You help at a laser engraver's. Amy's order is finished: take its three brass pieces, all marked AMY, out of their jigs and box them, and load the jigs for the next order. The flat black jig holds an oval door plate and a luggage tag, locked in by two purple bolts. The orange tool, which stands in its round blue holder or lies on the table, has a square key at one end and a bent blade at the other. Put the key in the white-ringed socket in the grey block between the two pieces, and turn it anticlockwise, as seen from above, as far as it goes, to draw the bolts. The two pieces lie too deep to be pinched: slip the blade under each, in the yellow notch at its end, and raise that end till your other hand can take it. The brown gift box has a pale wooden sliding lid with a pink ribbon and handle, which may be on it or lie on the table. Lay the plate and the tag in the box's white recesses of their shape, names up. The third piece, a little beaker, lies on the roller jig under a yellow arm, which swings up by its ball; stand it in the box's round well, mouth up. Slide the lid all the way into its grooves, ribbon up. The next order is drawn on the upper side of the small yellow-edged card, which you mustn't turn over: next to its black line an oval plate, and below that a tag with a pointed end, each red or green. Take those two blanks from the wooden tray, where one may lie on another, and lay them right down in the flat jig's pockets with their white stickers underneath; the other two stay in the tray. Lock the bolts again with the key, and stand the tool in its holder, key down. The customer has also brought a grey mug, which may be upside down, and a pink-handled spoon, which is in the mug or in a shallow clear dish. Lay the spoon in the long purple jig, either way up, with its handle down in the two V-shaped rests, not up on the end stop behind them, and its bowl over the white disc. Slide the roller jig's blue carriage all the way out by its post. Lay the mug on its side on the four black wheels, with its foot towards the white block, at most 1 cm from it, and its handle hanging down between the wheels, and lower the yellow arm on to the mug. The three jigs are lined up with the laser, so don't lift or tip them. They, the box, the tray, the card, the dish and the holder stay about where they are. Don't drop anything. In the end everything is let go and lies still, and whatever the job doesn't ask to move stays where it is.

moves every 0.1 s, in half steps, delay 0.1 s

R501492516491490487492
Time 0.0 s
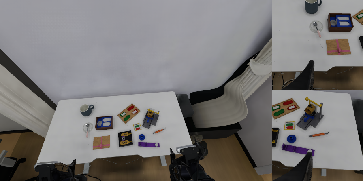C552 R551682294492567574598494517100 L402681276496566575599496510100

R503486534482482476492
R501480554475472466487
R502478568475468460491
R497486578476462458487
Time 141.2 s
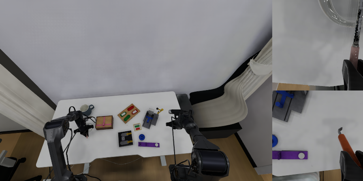C552 R557712335500597525600500500012 L391755332511594468595500531010

L532420499506514501490
L560424503506528499490
L604442507506550497490
L630454507508566495490
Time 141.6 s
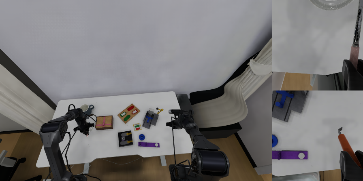C552 R557712335500597525600500500012 L398743333508595471597499522010

L645460498509574493490
L647462491511574491490
L643462476511574491490
L641464468509572491490
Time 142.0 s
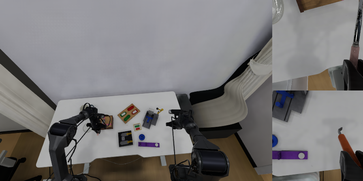C552 R557712335500597525600500500012 L422737333501597475598494482010

L643472468511574491490
L647480472511576489490
L649492491513576489490
L654504509517576487490
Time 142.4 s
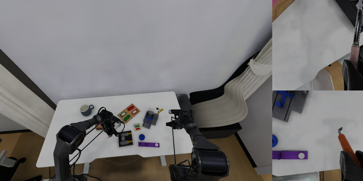C552 R557712335500597525600500500012 L447733327496598480581491442010

L651526515515574489490
L647540515515574491490
L644546504515574491490
L643546496517574491490
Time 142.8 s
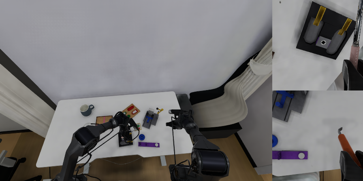C552 R557712335500597525600500500012 L473738327497599488550491414010

L640546482517572491490
L639548474517570491490
L615550474515558493490
L592552476512548495490
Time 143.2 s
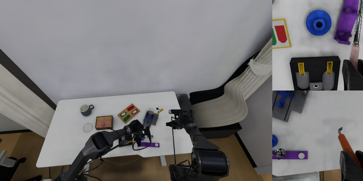C552 R557712335500597525600500500012 L495747322498600495513496401010

L555552493508528497490
L528552504506516497490
L511532513506506499490
L507514517504504498490
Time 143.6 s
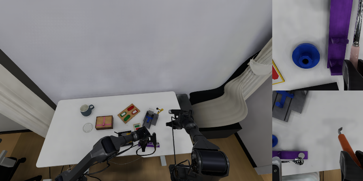C552 R557712335500597525600500500012 L504755318499600497498497400010

L507500517
L507496517504502496490
L505496514
L503496514
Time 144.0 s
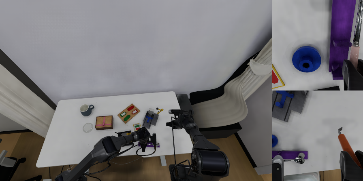C552 R557712335500597525600500500012 L504758318499600498497498400010

L503498512
L503498510
L501498506
hold
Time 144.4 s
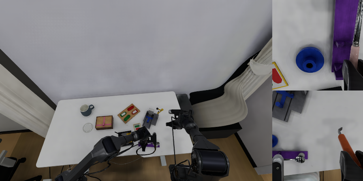C552 R557712335500597525600500500012 L505757319500600499496499400010

hold
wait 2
L498516502500502498490
L496530506498502496490
L496534504
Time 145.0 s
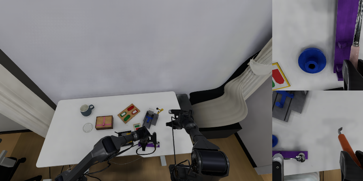C552 R557712335500597525600500500012 L505757320501600500496500400010

L492536499
L494524496
L497512492
L499506492
